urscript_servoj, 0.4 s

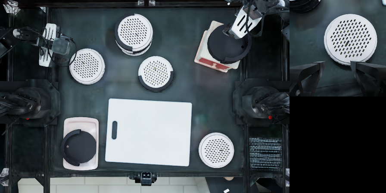R joints -60 -15 22 4 69 -23, 272 -296 197, 15 18 -97, -79 61 -1, 61. L joints 70 -17 49 -28 54 97, 203 310 88, -4 -41 -91, -98 21 -5, 49. Camera 2 -5 867, 3 1 -100, 0 -100 -1
servoj([-1.0541, -0.2702, 0.3897, 0.0740, 1.2039, -0.3934]) # right
rq_move(3) # right
servoj([1.2221, -0.3050, 0.8594, -0.4804, 0.9494, 1.6916]) # left
rq_move(50) # left

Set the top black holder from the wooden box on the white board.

servoj([-1.1539, -0.3234, 0.4321, 0.0650, 1.2284, -0.3853]) # right
rq_move(2) # right
servoj([1.2976, -0.3080, 0.9482, -0.4917, 0.9457, 1.7851]) # left
rq_move(47) # left
